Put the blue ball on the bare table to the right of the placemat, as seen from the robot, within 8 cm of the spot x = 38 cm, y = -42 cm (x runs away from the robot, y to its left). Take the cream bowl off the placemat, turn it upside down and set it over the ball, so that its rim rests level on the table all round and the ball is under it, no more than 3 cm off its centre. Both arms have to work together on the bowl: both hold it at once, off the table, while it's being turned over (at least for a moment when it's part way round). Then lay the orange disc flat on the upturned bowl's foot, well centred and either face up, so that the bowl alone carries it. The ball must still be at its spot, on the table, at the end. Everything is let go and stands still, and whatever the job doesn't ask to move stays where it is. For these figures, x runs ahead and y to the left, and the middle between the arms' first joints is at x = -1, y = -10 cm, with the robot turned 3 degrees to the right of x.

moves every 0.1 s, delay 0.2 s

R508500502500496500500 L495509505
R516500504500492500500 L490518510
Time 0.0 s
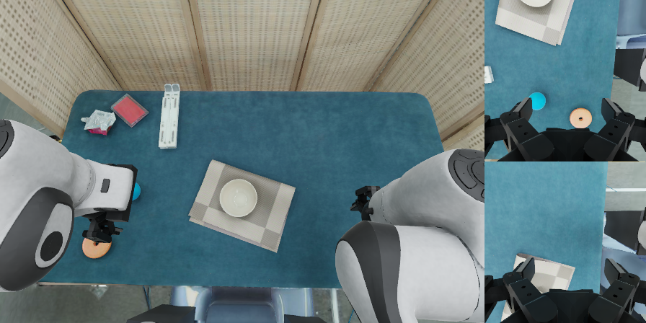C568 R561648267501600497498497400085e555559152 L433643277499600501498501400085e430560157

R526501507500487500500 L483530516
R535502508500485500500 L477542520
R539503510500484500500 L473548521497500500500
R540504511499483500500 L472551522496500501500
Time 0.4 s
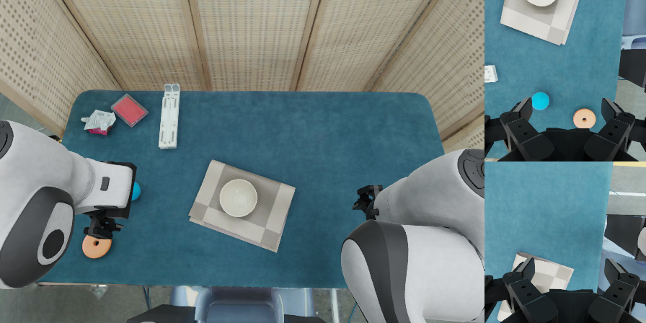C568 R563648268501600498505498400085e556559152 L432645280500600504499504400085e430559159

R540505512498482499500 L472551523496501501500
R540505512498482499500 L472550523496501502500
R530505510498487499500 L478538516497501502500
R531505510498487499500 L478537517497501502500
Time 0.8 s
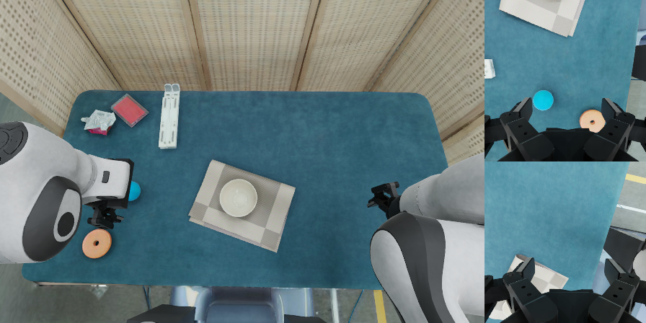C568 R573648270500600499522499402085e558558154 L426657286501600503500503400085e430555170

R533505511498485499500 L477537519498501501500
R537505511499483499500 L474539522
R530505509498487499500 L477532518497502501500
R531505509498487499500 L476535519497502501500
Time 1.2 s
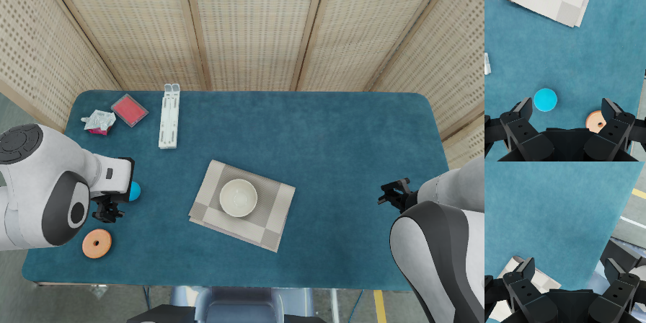C568 R581648273500600499535500406085e559557158 L421667291501600503501503400085e430552182

R533505510498486498500 L476538522497501502500
R537505511499483498500 L474542525497501501500
R530505509498487499500 L478535519497501501500
R531505510498486499500 L477537520497501501500
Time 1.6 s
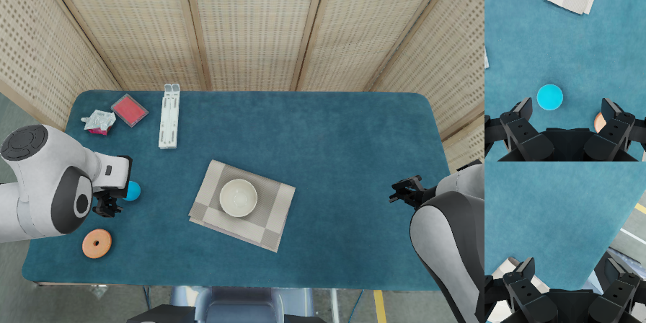C568 R589648275500600500547500412085e561555162 L416676295501600503501503400085e429552193

R533505511498485499500 L477539522
R536505512498483498500 L477541524
R543505513498480498500 L477542523
R548506515498477499500 L478542522
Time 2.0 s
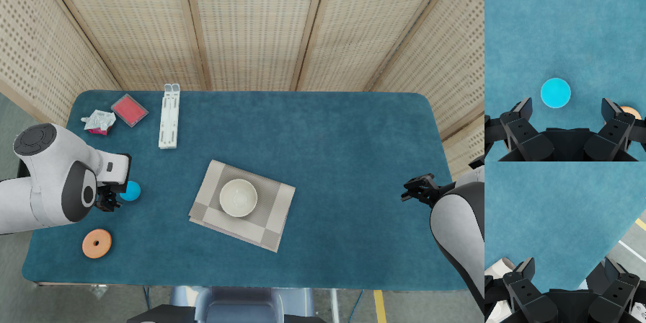C568 R597648277499600500559501419085e563554166 L410685300499600502501502400085e428553206

R539506513498482499500 L483533518
R541506514498481499500 L489523512
R540506515498480498500 L493514508
R535506513498483498500 L496507505
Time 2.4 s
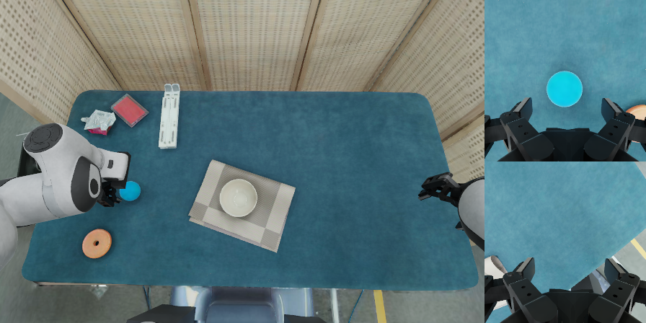C568 R610648279499600501574501433085e565553173 L405695305499600501500501400085e427555218

R533505513498484499500 L497505503
R530505512498486499500 L497505502
R527505511499487500500 L498505501
R523505511499488500500 L498505501
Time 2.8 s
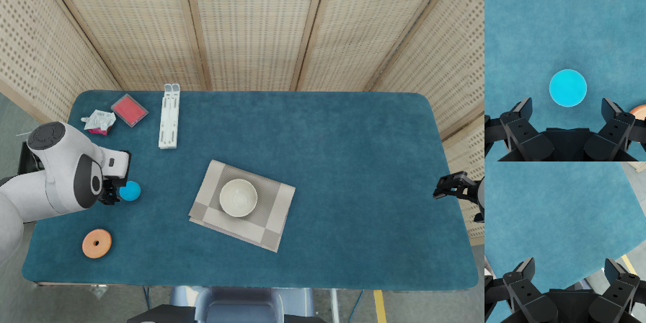C568 R619649282500600501584500445085e567553178 L404695306498600501500501400085e427556220

R518505510499491501500 L498505501
R514505509499492501500 L498505501
R512505509499494501500 L498505501
R511505508499494501500 L497505501
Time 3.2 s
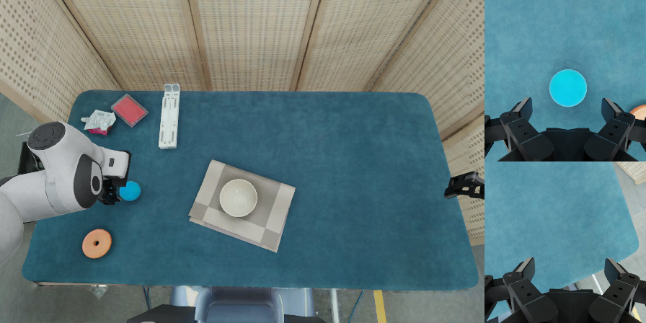C568 R625649283501600500589499455085e568552182 L404695306499600501500501400085e427556220

R511505508500494502500 L497505501
R511505508500494502500 L497505501
R510505507500495501500 L498504502
R507505507499497501500 L499503502
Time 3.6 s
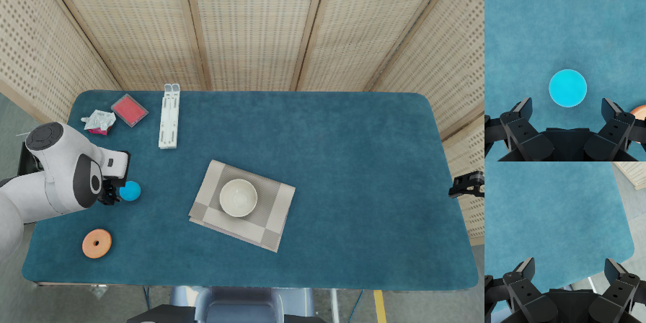C568 R628649284501600500591499460085e568552185 L404696306499600500500500400085e427556221

R504505506 L499503502
R502504506 L499502501
R501504505 L499502501
R501504504 L499502501
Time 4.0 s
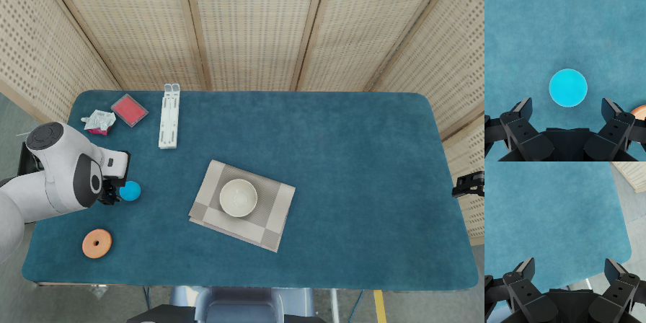C568 R630649285501600500592499462085e569552186 L404696306499600500500500400085e427556221

R501504504 L499502501
R501504504 L499502501
R501504504 L499502501
R501504504 L499502501
R501504504
R502504503
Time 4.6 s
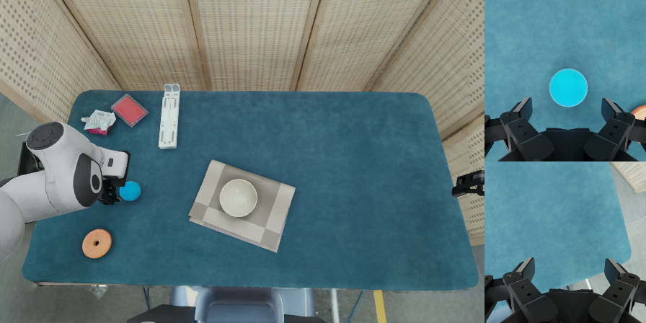C568 R630649285501600500593499462085e569552187 L404696306500600500500500400085e427557222

R502503502
R501502501
hold
hold
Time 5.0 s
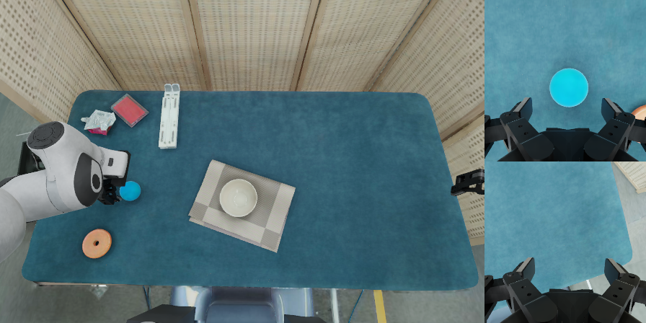C568 R630650286500600500593500463085e569552189 L404697307500600500500500400085e427557222

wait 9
L502508498
L503517497
L504526496
L504531495
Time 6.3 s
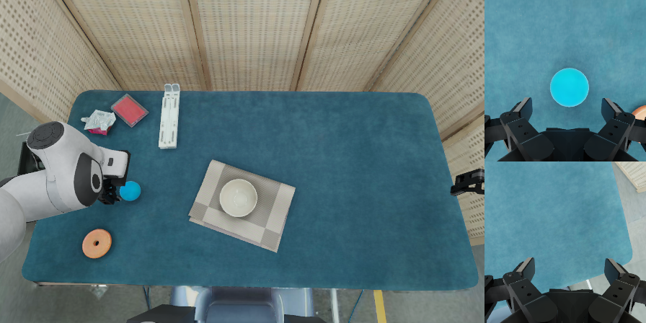C568 R630650286500600499593500463085e569552189 L404697307500600500500500400085e427557223

L505531495
L505527496
L505519497
L504514498
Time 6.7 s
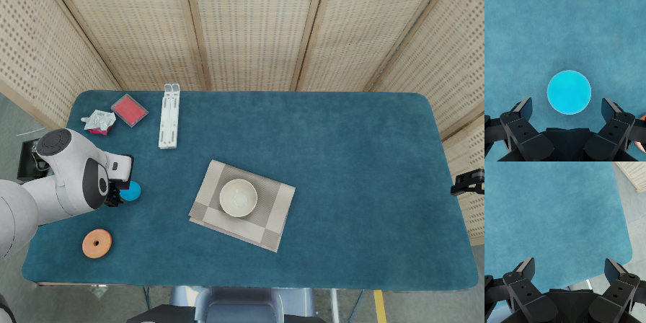C568 R630650286500600499593500463085e569552189 L404704306499600500500500400085e426559228

L503511498
L503511499
L503512499
L503513499
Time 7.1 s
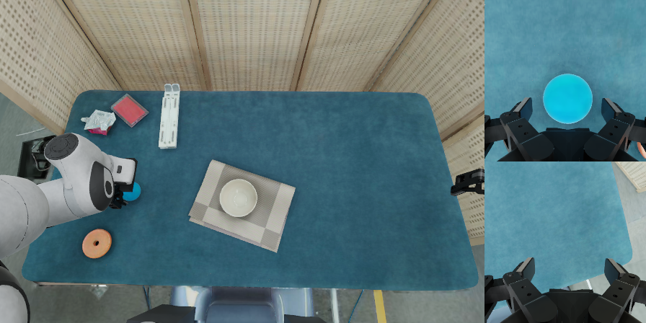C568 R630650286500600499593500463085e569552189 L404708306499600500500500400085e426561231

L503513499
L503510499499500499460
L503507499499500499460
L502504500500500500460
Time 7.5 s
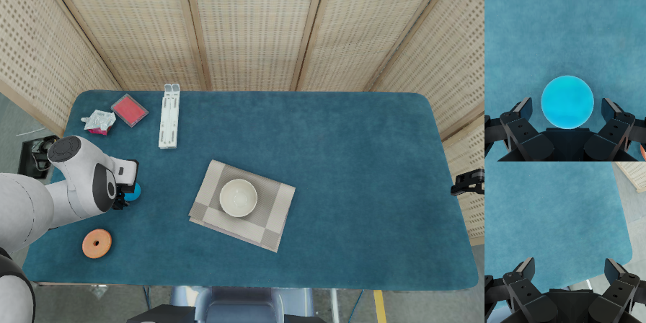C568 R630650286500600499593500463085e569552189 L404710306499600500500500400084e426562233

L502502502500500500460
L502502502500500500460
L503502501500500500460
L503502501500500500460
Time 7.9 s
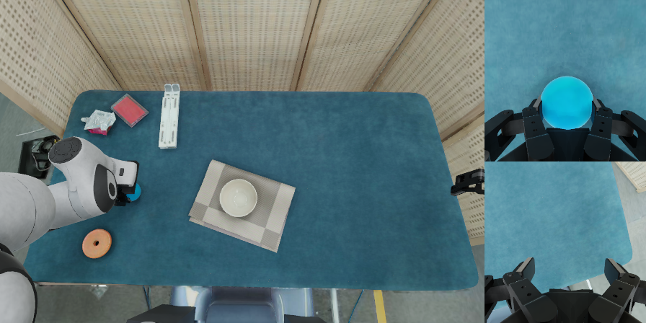C568 R630650286500600499593500463085e569552189 L404711305500600500501500400051e426562234

L503502501
L503502501
L503502501
L502502501
L501502501
L500502500
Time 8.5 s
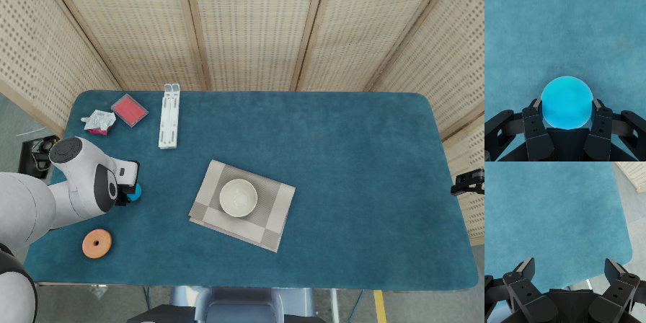C568 R630650286500600500593500463085e569552189 L405711306500600500500500400051e426562234

L499502500
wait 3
L504490500
L508479499
L517458498
L526439496
L539427492
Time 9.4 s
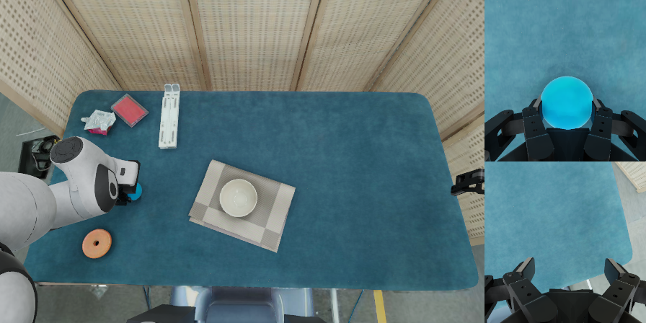C568 R630650286500600500593500463085e569552189 L405711306500600500500500400051e426561232

L533439491
L538441486
L540457481
L543467478
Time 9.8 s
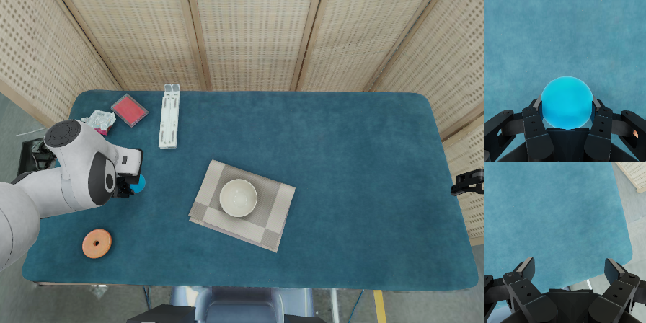C568 R630650286500600500593500463085e569552189 L414695308501600501500501400051e429556221

L546472478
L534480479
L534485480
L535489480
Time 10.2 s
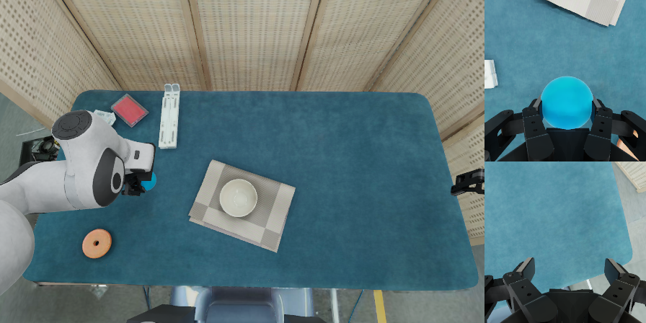C568 R630650286500600500593500463085e569552189 L426686307502600501500501400051e431554212

L541490479
L533491481
L535492481
L536492481
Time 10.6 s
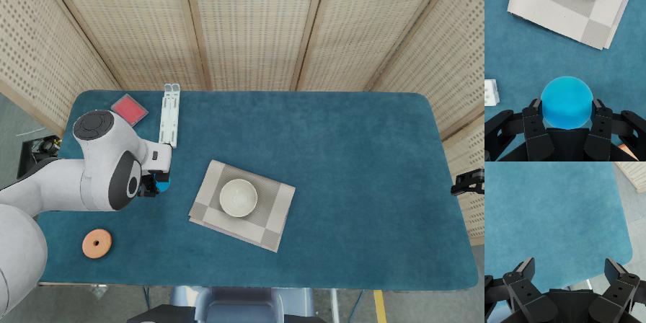C568 R630650286500600500593500463085e569552189 L438684306502600501500501400051e432553209

L540493480
L531493481
L533493481
L535493481
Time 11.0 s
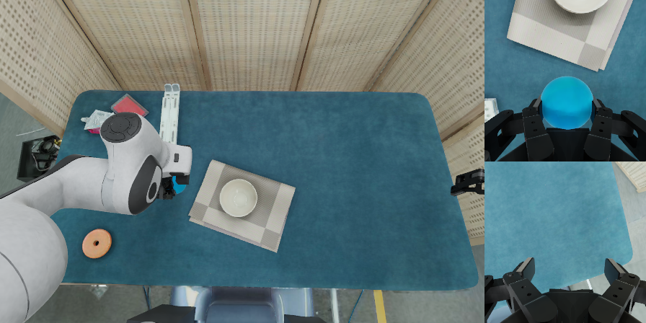C568 R630650286500600500593500463085e569552189 L450684304501600500500501400051e434553209

L540493482
L532493484
L534493485
L535493487
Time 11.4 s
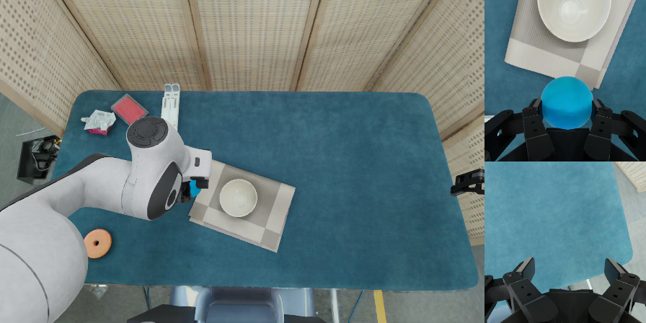C568 R630650286500600500593500463085e569552189 L461684302501600500499500400051e436553208

L541493488
L533493490
L536494491
L538496492
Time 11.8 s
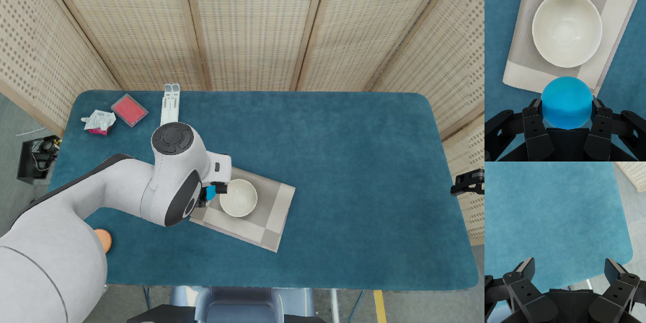C568 R630650286500600500593500463085e569552189 L474683299501600501499501400051e438553208

L543498492498498502490
L534499493498499502490
L536500493498499502490
L537501494498499502490
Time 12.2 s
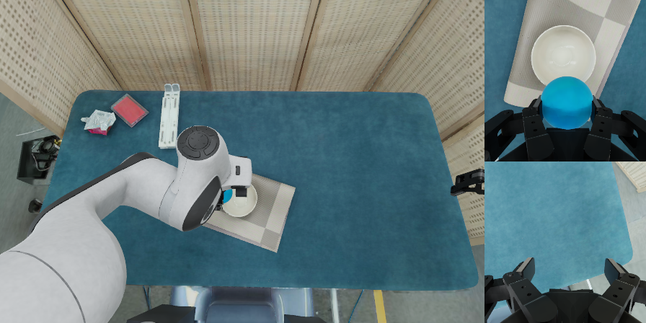C568 R630650286500600500593500463085e569552189 L486682297502600502499502400051e440553208

L542500494498498502490
L534500495498499503490
L536500495498499503490
L537499495499499503490
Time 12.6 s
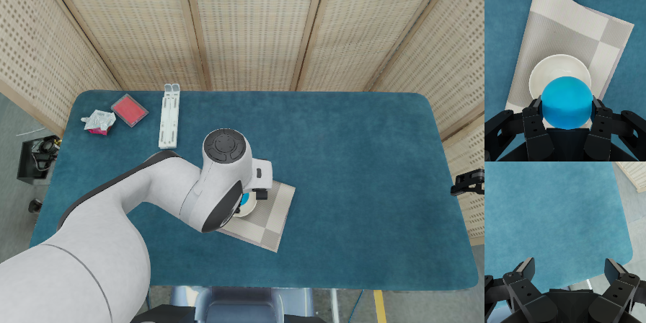C568 R630650286500600500593500463085e569552189 L497682295503600501500501400051e443554211

L541499495499499504490
L532499496499499504490
L534499496499499504490
L536500497500499504490
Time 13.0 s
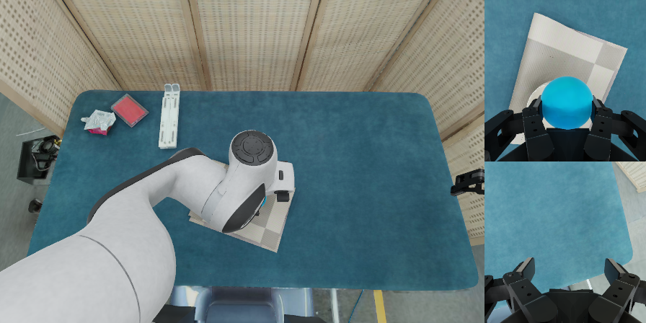C568 R630650286500600500593500463085e569552189 L509682294503600500500500400051e446556215

L540500497500499505490
L531500497500500505490
L534500497500500504490
L536499498501500504490
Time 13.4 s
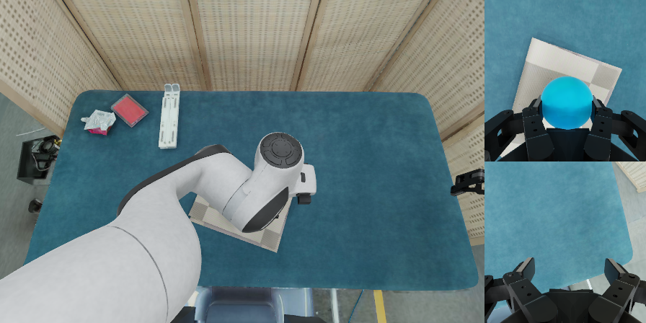C568 R630650286500600500593500463085e569552189 L519682292504600499500499400051e449557218

L540499498501499504490
L532498498501499505490
L534499498501499505490
L536500498501499505490
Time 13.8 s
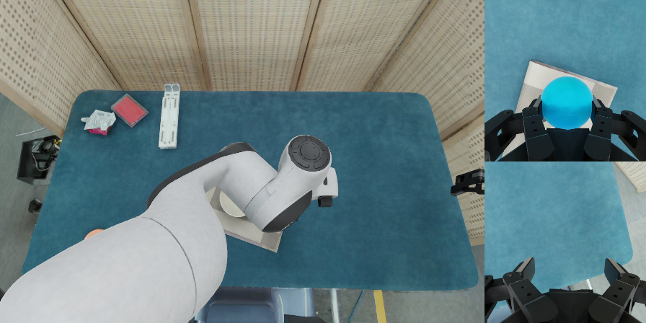C568 R630650286500600500593500463085e569552189 L531682291504600499500499400051e453560222

L541500498501499504490
L533500499501499504490
L534506499501500504490
L534511500502500505490
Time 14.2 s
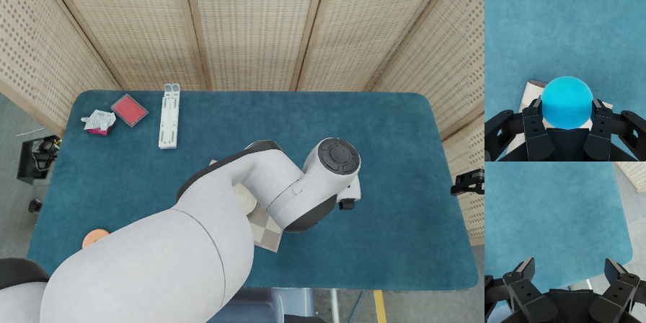C568 R630650286500600500593500463085e569552189 L542682289504600498500498400051e458563226

L538516499502499505490
L530513500502499505490
L527520501502499505490
L524526503502499505490
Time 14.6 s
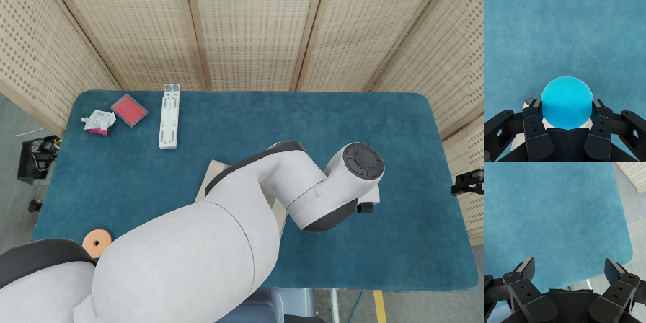C568 R630650286500600500593500463085e569552189 L553686288504600498500498400051e463567230

L524533504503499505490
L518526505503499504490
L518528505504500503490
L516527506504500503490
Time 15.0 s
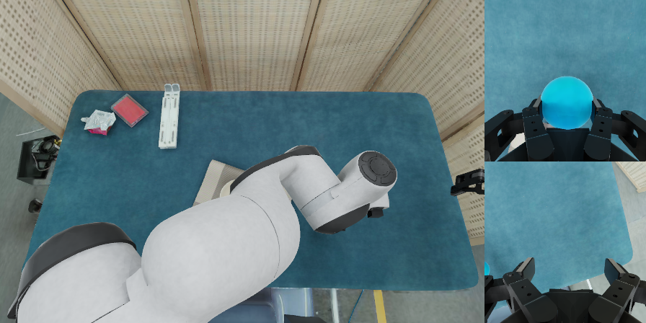C568 R630650286500600500593500463085e569552189 L560694286503600496500496400051e469573235

L515525506505500503490
L514522506505499503490
L512517506505499503490
L509513507505499503490
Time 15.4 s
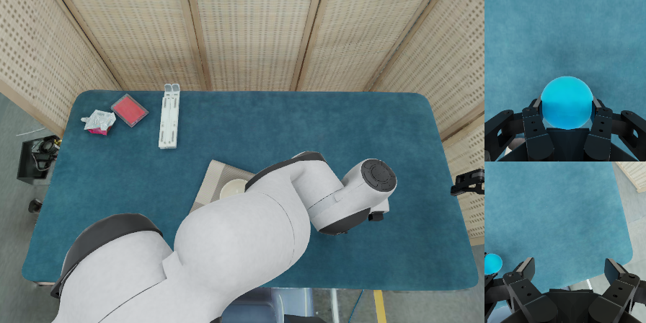C568 R630650286500600500593500463085e569552189 L564703286502600495500495400051e474579238

L506510508505500502490
L504508508505500502490
L503507508505500502490
L502506507505500503490
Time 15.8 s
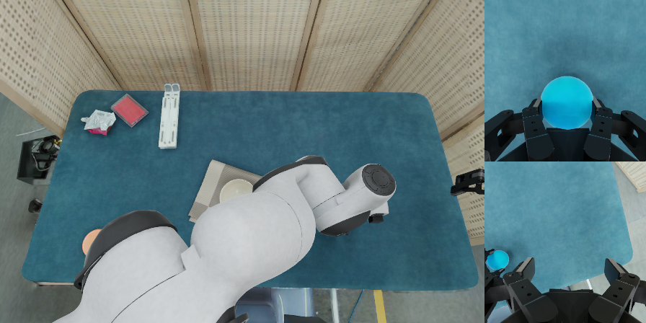C568 R630650286500600500593500463085e569552189 L567708285502600495500495400051e477583240

L502506507505500503490
L503506507506500503490
L503503507506500502490
L503501506505500502490
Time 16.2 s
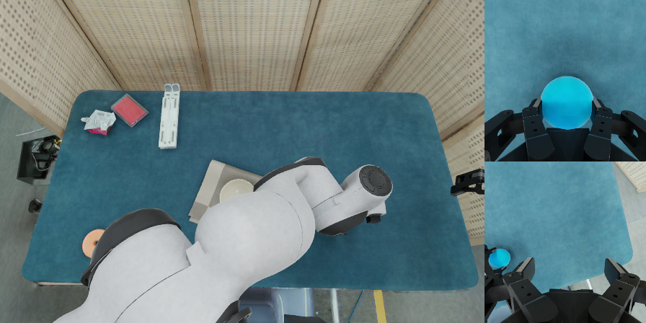C568 R630650286500600500593500463085e569552189 L567711286502600495500495400051e478585241

L503499506505500502490
L502499506505500502490
L502499506505500503490
L502499506505500503490
L502499506505500503490
L502499506505500503490
L501499505505500503490
L501499504504500502490
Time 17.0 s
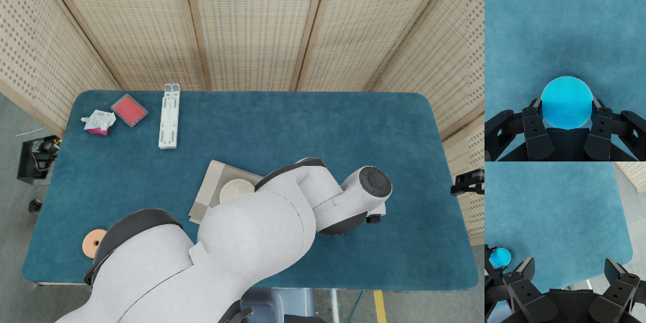C568 R630650286500600500593500463085e569552189 L567712286502600496500496400051e478585241

L500499502
L499499502
L499499503
L499499503
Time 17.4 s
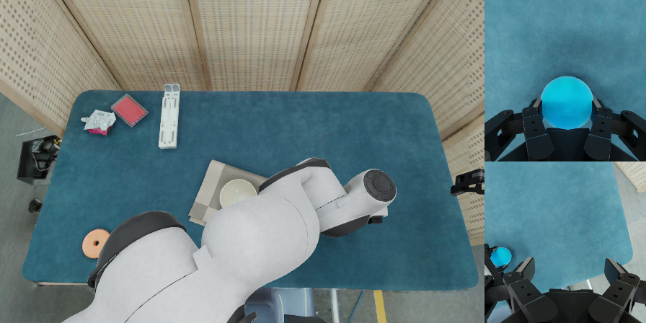C568 R630650286500600500593500463085e569552189 L568712287501600498500498400051e479586240

L499499503
L499499503
L499499502
L499499502
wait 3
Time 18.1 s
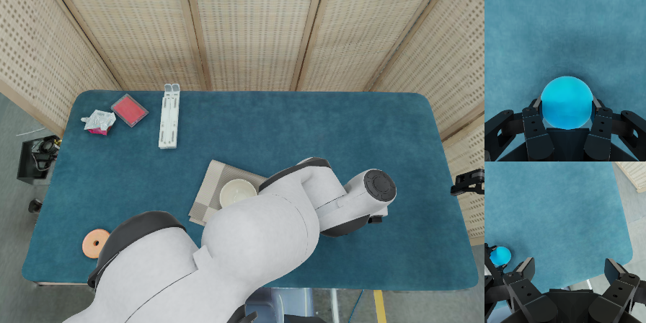C568 R630650286500600500593500463085e569552189 L568712287500600499500499400051e479586240

L500500500500500501533
L500500500500500501533
L499500499500500501533
L499500499500500501525
L499499499500500501513
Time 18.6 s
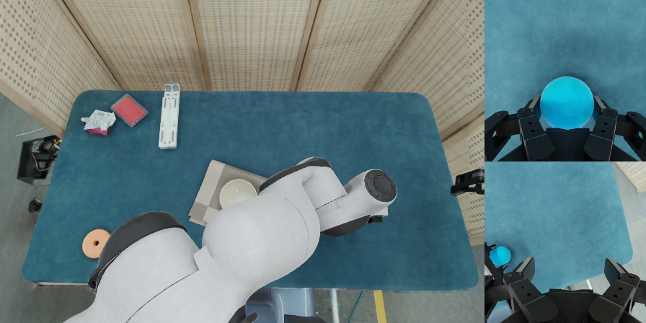C568 R630650286500600500593500463085e569552189 L568712287500600500500500400066e480586240

hold
hold
hold
hold
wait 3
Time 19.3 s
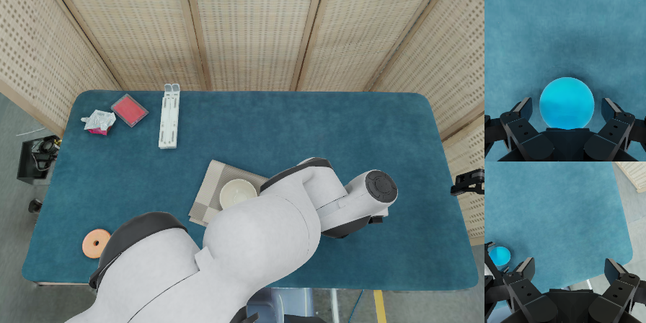C568 R630650286500600500593500463085e569552189 L568712287500600500500500400084e480586240

L499487500
L499474500
L497452500
L495432499
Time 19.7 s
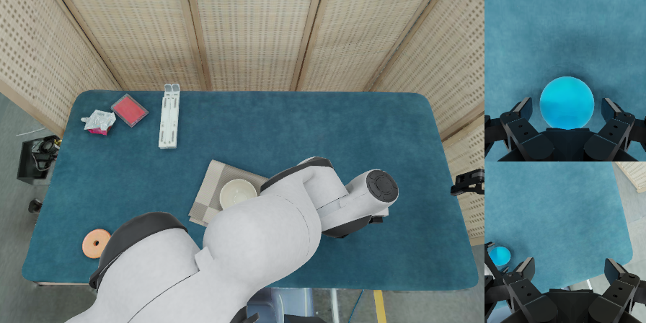C568 R630650286500600500593500463085e569552189 L568711288499600500500500400084e480585239

L482434501499500498460
L469445504498500497460
L456460505496500497462
L459480500495501497478
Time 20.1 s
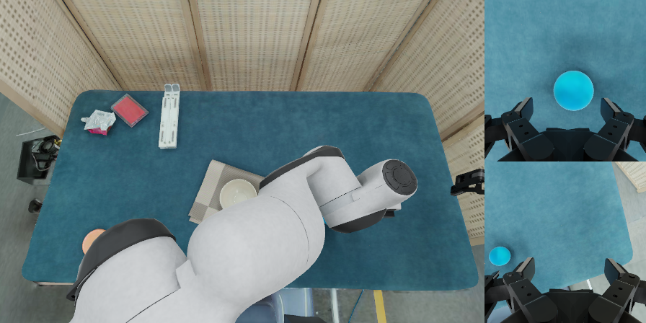C568 R630650286500600500593500463085e569552189 L568696291498600503501503400075e476580236

L455493499495502497494
L454500499495502497500
L451502500495502496500
L460500499496502495500
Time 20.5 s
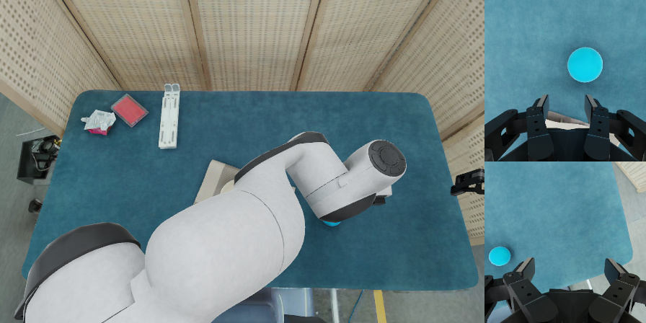C568 R630650286500600500593500463085e569552189 L557689295498600502502502400045e469573234

L457498501497502495500
L456496501497502494500
L452496502497502494500
L459496500498502495500
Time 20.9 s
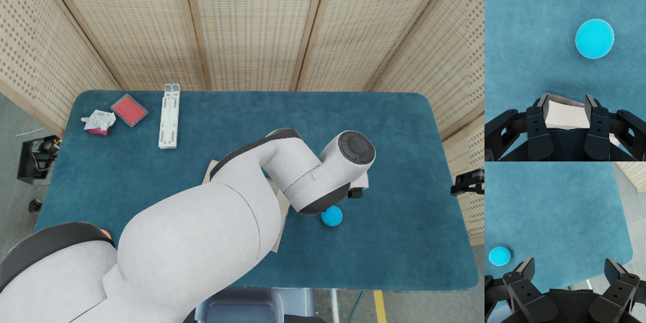C568 R630650286500600500593500463085e569552189 L545690300499600500502500400045e464570234

L456497501498502495500
L456497502498502495500
L452498503498502494500
L459498502499502495500
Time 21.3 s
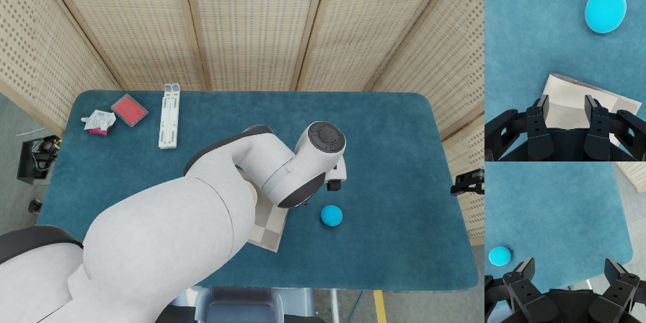C568 R630650286500600500593500463085e569552189 L535690303500600499502499400045e459568234

L456498503499501495500
L455498503499501495500
L452498504499501494500
L459497502500501495500
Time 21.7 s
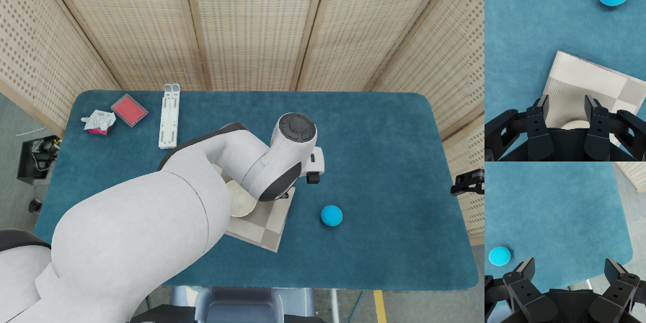C568 R630650286500600500593500463085e569552189 L522690307502600497502497400045e454565233

L458497502500501495500
L460497501500502495500
L463498500500502495500
L465498500500501495500
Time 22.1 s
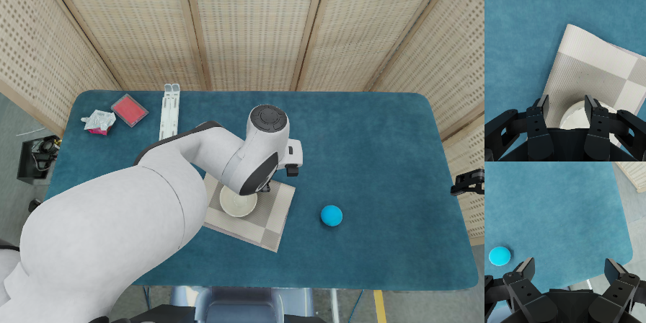C568 R630650286500600500593500463085e569552189 L511691312503600497502497400045e451564233

L471498498500501496500
L476498496500501496500
L480498495500501496500
L483498494500501495500
